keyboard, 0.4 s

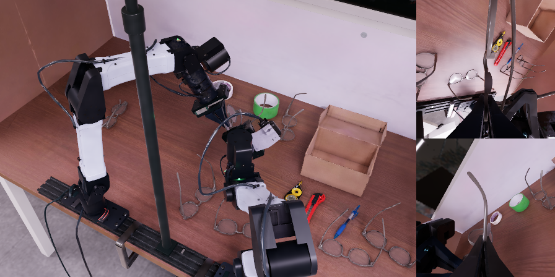R 103 769 797, 19 8 98, 61 77 -18, 3. L 46 780 813, 52 82 -25, 85 -53 2, 4. Camera 1021, 0 72 70, 100 0 0

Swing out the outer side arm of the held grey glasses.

R> d1 r2 w1 i1 j1 z21 L> a5 r2 w1 k1 x4
